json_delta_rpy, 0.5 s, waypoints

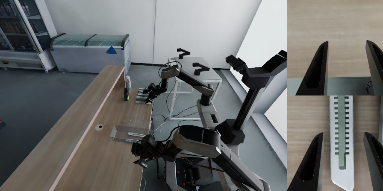R 498 -411 26, 64 -2 -77, -3 -100 0, 35. L 500 204 136, 71 -4 -70, -6 -100 0, 33. Camera 422 538 864, 8 -78 -62, -99 -11 0

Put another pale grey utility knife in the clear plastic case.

{"right": {"position": {"x": 1.4, "y": -0.3, "z": -9.3}, "rotation": {"roll": 0.0, "pitch": 0.1, "yaw": 0.1}, "grip": 0.00}, "left": {"position": {"x": 0.2, "y": -0.2, "z": 0.8}, "rotation": {"roll": 0.0, "pitch": -0.2, "yaw": -0.1}, "grip": 0.32}}
